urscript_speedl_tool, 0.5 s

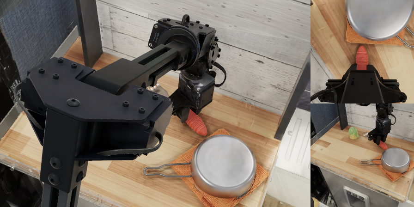R 48 576 382, 0 100 -1, -77 -1 -64, 20. Camera 600, 0 83 56, 100 0 0

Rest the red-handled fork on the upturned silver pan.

speedl(in_tool([0.149, 0.040, -0.088, -0.02, -0.02, -0.67]), a=5)
rq_move(216)
